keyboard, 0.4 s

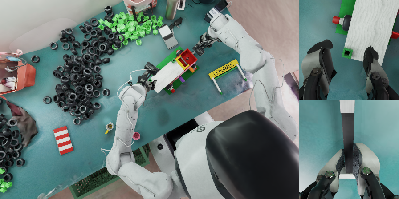R 334 1235 401, -16 97 -15, -68 0 73, 12. L 5 1065 163, 36 79 49, 81 0 -58, 43. Camera 1265, 0 100 4, 100 0 0

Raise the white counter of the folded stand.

R> x12 L> d44 f10 w39 i1 e7 l1 x1
